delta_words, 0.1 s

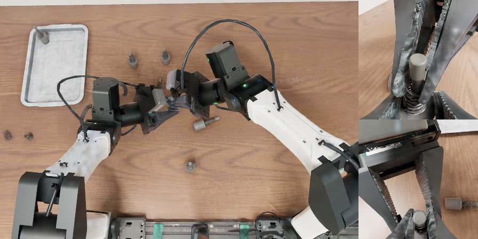R -30 713 291, -81 59 5, 7 0 100, 14. L -37 742 288, 90 32 30, 33 -2 -95, 26. Camera 888, -2 95 32, 100 2 0

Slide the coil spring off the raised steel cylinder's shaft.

R right 2 up 15 tipnear 1 tipleft 1 close 9 L left 1 down 2 ccw 1 close 26
